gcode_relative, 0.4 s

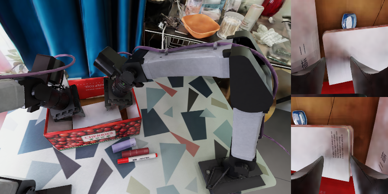R 271 66 72, 34 27 -90, 8 -96 -25, 45. L 256 200 64, 42 -19 -88, 11 -96 26, 43. Camera -82 58 569, 60 -19 -78, -18 -98 10

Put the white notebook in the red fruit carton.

T1 G91 G1 X10.6 Y-12.1 Z-2.0 A-2.1 B-1.8 C-1.4 S45.4
T2 G91 G1 X6.2 Y13.8 Z-0.8 A3.0 B-1.0 C1.9 S41.9
